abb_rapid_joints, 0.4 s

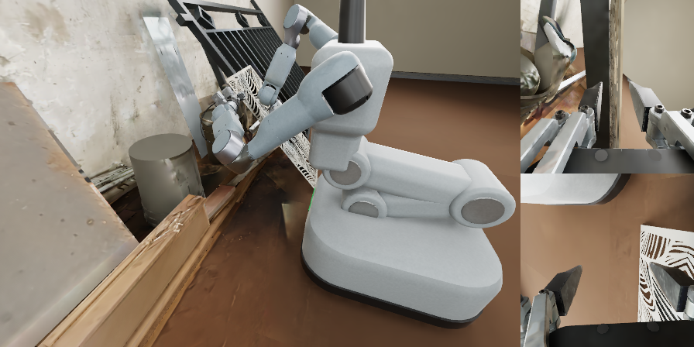R joints 57 47 -145 104 46 -10 -63, 163 -372 303, -65 -2 -76, 76 7 -65, 76. L joints 11 -85 39 -70 -86 14 22, 493 -362 524, 11 -99 5, -76 -6 65, 30. Camera 0 819 860, 26 -80 -55, -95 -31 0
T_ROB_R: MoveAbsJ [56.6,47.5,-145.0,103.5,45.6,-9.7,-63.0], vmax, fine, tool0;
T_ROB_R: g_MoveTo 75.7;
T_ROB_L: MoveAbsJ [11.5,-84.8,39.0,-69.6,-85.8,13.7,21.8], vmax, fine, tool0;
T_ROB_L: g_MoveTo 29.7;

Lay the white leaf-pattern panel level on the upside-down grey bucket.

T_ROB_R: g_MoveTo 79.6;
T_ROB_L: MoveAbsJ [11.5,-85.2,39.2,-69.2,-85.8,13.4,21.8], vmax, fine, tool0;
T_ROB_L: g_MoveTo 0.0;
